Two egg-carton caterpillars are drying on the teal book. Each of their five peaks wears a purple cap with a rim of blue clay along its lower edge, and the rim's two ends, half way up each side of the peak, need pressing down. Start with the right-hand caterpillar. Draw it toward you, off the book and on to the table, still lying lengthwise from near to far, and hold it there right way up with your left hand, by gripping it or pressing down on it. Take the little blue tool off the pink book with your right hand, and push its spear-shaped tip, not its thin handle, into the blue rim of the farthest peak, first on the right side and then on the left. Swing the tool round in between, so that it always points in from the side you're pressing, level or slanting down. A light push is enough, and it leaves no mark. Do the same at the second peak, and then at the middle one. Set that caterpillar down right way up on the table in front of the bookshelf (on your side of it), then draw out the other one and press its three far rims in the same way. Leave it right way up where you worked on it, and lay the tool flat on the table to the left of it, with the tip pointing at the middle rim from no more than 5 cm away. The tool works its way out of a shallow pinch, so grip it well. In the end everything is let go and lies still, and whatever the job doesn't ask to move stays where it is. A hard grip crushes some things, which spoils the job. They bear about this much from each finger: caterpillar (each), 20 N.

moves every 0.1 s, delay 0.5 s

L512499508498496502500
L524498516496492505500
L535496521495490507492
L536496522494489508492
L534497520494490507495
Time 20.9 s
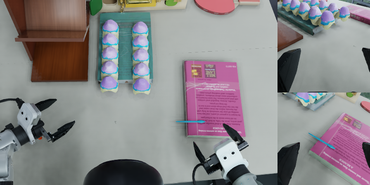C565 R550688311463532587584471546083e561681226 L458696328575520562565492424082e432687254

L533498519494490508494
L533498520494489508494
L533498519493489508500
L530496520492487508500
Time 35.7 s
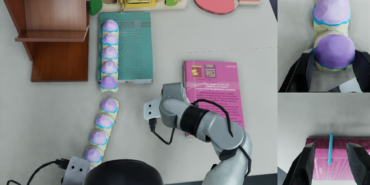C565 R538708325526596500499500600040e548647293 L473713290521576561595498469045e434688234

R500503499 L498502498
R499502499 L498502498
R499502499 L498502498
R499502499 L498502498
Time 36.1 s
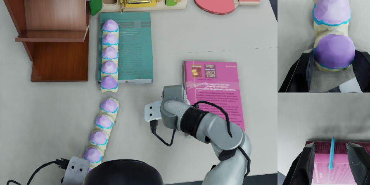C565 R539711324526596500499501600040e548648293 L473713290521576561595498469045e434688234

L498502498
L498502498
L498502498
L498502498
L498502498
R500500500499501500460 L498502498
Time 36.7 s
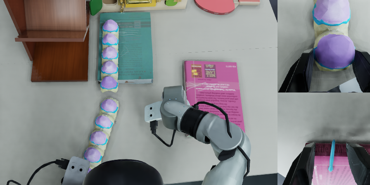C565 R539711324526596500499501600040e548648293 L473713290521576561595498469045e434688234

R500500500499501500460 L498502498
R500500500500500500475 L498502498
R501500499500500500495 L498502498
L498502498
L498502498
L498502498
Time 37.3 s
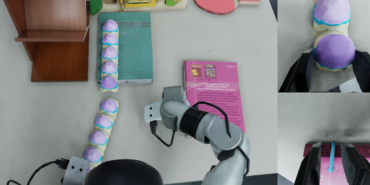C565 R538712325526597500500501600005e548649293 L473713290521576561595498469045e434688234

L498502498
L498502498
R500490500 L498502498
R500480500 L498502498
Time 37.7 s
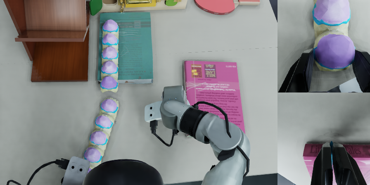C565 R539712324526597499500501600004e548648293 L473713290521576561595498469045e434688234

R495477500498492499497 L498502498
R491482499497484499497 L498502498
R490490499496478498497 L498502498
R490494500496477498497 L498502498
R489497501496476498497 L498502498
R489499501497476498497 L498502498
R489500501497476498497 L498502498
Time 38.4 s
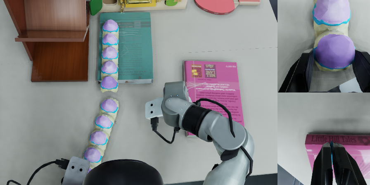C565 R537705324526596500493502600004e549644293 L473713290521576561595498469045e434688234

R488500501497476498497 L498502498
R488500501496476498497 L498502498
R487500501496476498497 L498502498
R488499501496476498497 L498502498
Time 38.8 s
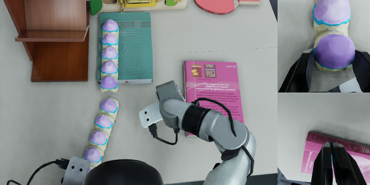C565 R534704324528596503463508593004e548642293 L473713290521576561595498469045e434688234

R488498501497476499497 L498501499
R489497501497476499497 L498502498
R488497500497476498497e494491501 L498502498
R487496499497476498497e493490501 L498502499
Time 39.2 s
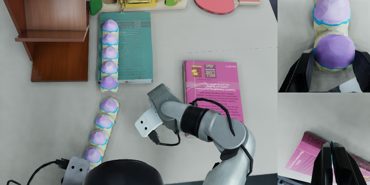C565 R530705323528596505442513580004e548641293 L473713290521576561595498469045e434688234

R488496498497476498497 L498502498
R488496496496477499497 L498502498
R487495496497476499497 L498502498
R486493496497476499497 L498502499
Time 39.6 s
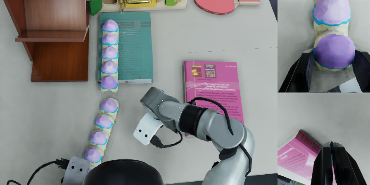C565 R527704323528596508422517561004e546640293 L473713290521577561595498469045e434688234

R486492496497476499497 L498502498
R486491495497476498497 L498502498
R485491495497476499497 L498501499
R485492495497476499497 L498502499
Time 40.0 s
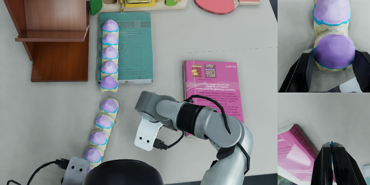C565 R523702322526596512409520537004e545637293 L473713290521577561595498469045e434688234

R485493495497476499497 L498502498
R486493495498476499497 L498502499
R486493496498476499497 L498502499
R485494495498476499497 L498502498
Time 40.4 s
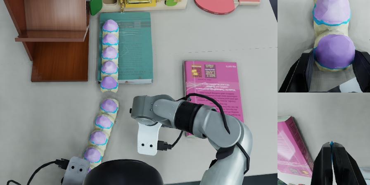C565 R519700320525596515403523510004e544635293 L473713290521577561595498469045e434688234

R484495494498476498497 L498502498
R485495494498477498497 L498501499
R486496494498477499497 L498502499
R487497495499478499497 L498502498
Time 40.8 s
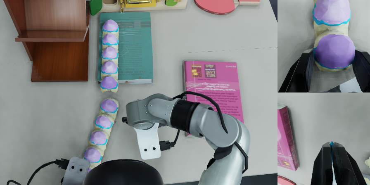C565 R514698318521596518405524482004e542634293 L473713290521577561595499469045e434688234

R488497496500481499497 L498502499
R489497496500484499497 L498502499
R493498497500490500497 L498502498
R493498497499490500497 L498502498
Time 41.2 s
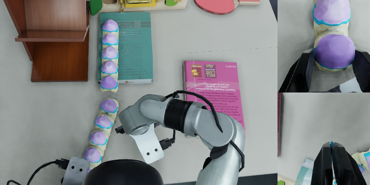C565 R509697315517596520416525452004e539633294 L473713290521577561595499469045e434688234

R492498497499489499497 L498501499
R492498497499487499497 L498502499
R492498498500489500497e497504502 L498502499
R495498499500493500497 L498502499
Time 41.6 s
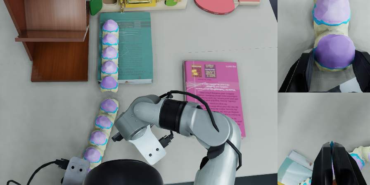C565 R506696314514596523425525439003e537632294 L473713290521577561595499469045e434688234

R497499500 L498502499
R498499501 L498502499
L498502499
L498502499
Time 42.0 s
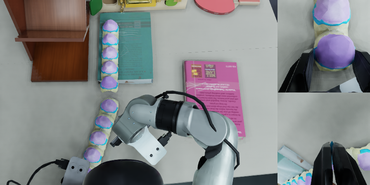C565 R504696312512597523434525429003e536633294 L473713290521577561595499469045e434688234

L498502499
L498501499
L498501499
L498502499
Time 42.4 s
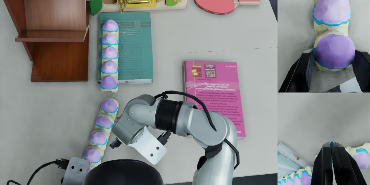C565 R503696312511597523436525428003e536633294 L473713290521577561595499469045e434688234

R505508509503496496497 L498502499
R510517517506492492497 L498502499
R513523524508489490497 L499502499
R514523527509488489497 L499501499
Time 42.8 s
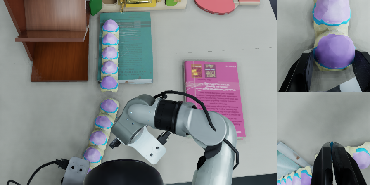C565 R503696312511597523436525428003e535634295 L473713290521577561595499469045e434688234

R510513519507492493497 L499501499
R507511519506494493497 L498502499
R505512518505494494497 L499501499
R505513518505494494497 L499501499
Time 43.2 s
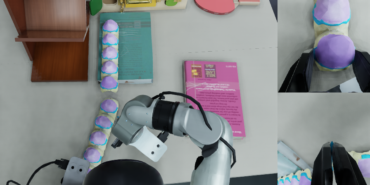C565 R505701316516595528443532424003e534637295 L473713290521577561595499469045e434688234

R501508516503497496497 L499501499
R495504513502499498497 L499502499
R494503511 L499501499
R497502507
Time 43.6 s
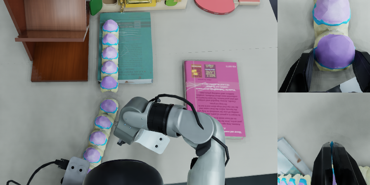C565 R507707323521590538455543422003e531642296 L473713290521577561595499469045e434688234

R498501506 L499501499
R497500505 L499501499
R496500505 L499501499
R498499505 L499501499
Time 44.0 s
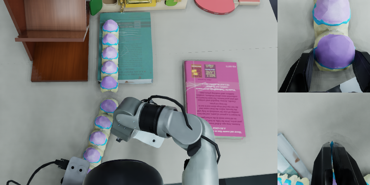C565 R505709327521589540457545422003e528645297 L473713290521577561595499469045e434688234

R496499505
R495499505
R496499504
R498498503 L501501499
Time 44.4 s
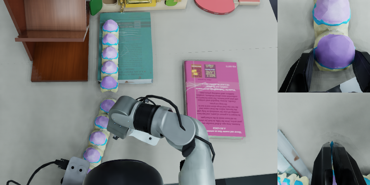C565 R504710328522589539458545422003e525645296 L473713290520577561595499469045e434688234

R498498502 L501501498
R498498502 L501501498
R498498502 L501501499
R499498502 L501501498
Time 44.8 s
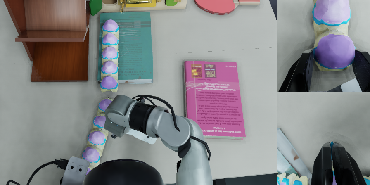C565 R503710329523589539458545422003e523646296 L472714290519577561595500470045e434688234

R499499502 L501501498
L501501499
L501501498
L501501498
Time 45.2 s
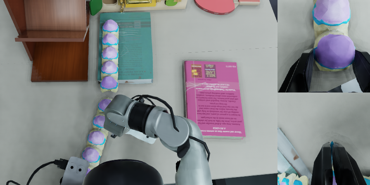C565 R503710329523589539458546422003e523646296 L472714290519577561595500470045e434688234

L501501499
L501501498
L501501498
L501501498
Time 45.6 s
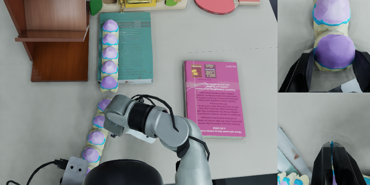C565 R503710329523589540458546422003e522645296 L472714290519577561595500470045e434688234

R504500492499505502497 L501501498
R508500486499510506497 L501501498
R509499481499516510497 L501501498
R507497481499518511497 L501501498
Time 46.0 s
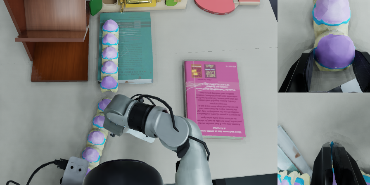C565 R502709330522589541457546422003e524645296 L472714290519577561595500470045e434688234

R500494485499519512497 L501501498
R498492490499519513497 L501501498
R494491493499520513497 L501501498
R494490495498520513497 L501501498
R493489496498520513497 L501501498
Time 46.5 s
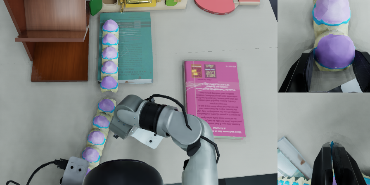C565 R506709326521590538442543430003e530645297 L472714290519577561595500470045e434688234

R493488497498520513497 L501501498
R491488498498520513497 L501501498
R491487498498521513497 L501501498
R490487499498521513497 L501501498
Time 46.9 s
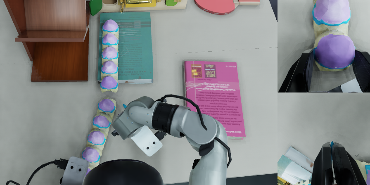C565 R505705324516593534423533446003e536644296 L472714290519577561595500470045e434688234

R488487499498521513497 L501501498
R487488500498521513497 L501501498
R487488501498521513497 L501501498
R485489502498521513497 L501501498
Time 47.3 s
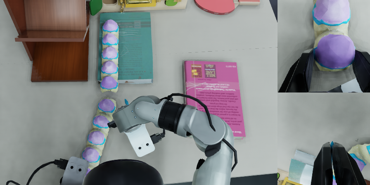C565 R503701324510595530408520466003e538643296 L472714290519577561595500470045e434688234

R484489502498521512497 L501501498
R482490502498521512497 L501501498
R482491502498521512497 L501501498
R481492503498521513497 L501501498
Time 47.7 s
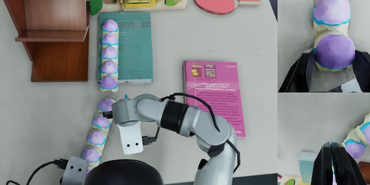C565 R499697324503596527401507489003e539643296 L472714290519577561595500470045e434688234

R480493503498521513497e490497501 L501501498
R479494504498522513497e487497501 L501501498
R479495505498522512497 L501501498
R479498505498522512497 L501501498
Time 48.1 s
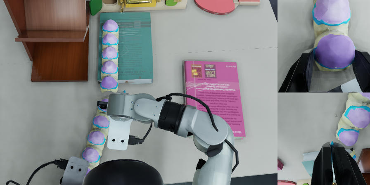C565 R493694325497597526401493513003e537643296 L472714290519577561595500470045e434688234

R478497507499522512497 L501501499
R478498507499523512497 L501501498
R479499507498523512497 L501501498
R480500508498523512497 L501501498
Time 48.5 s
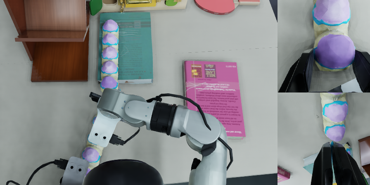C565 R485692326490596526410480539003e532644297 L472714290519577561595500470045e434688234

R479501509498523512497 L501501499
R480502509499523512497 L501501498
R482503509499523512497 L501501498
R484504510499523512497 L501501499
